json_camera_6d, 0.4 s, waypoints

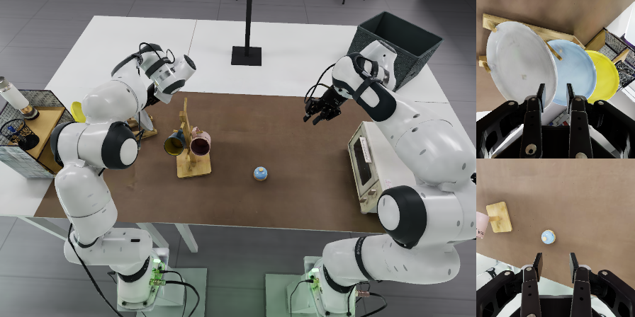R 282 -151 985, -44 49 75, 90 24 37, 42. L -445 -230 1138, -76 41 50, -43 27 -86, 31. Camera 1040, 2 -55 -84
{"right": {"position": [0.282, -0.151, 0.985], "rotation": [-0.002, -0.837, 0.547, 0.900, 0.237, 0.365], "gripper": 0.042}, "left": {"position": [-0.445, -0.230, 1.138], "rotation": [0.488, 0.872, 0.028, -0.426, 0.267, -0.865], "gripper": 0.031}}

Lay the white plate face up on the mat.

{"right": {"position": [0.283, -0.151, 0.985], "rotation": [-0.004, -0.837, 0.547, 0.901, 0.235, 0.365], "gripper": 0.042}, "left": {"position": [-0.477, -0.212, 1.159], "rotation": [0.490, 0.871, 0.031, -0.426, 0.270, -0.864], "gripper": 0.032}}
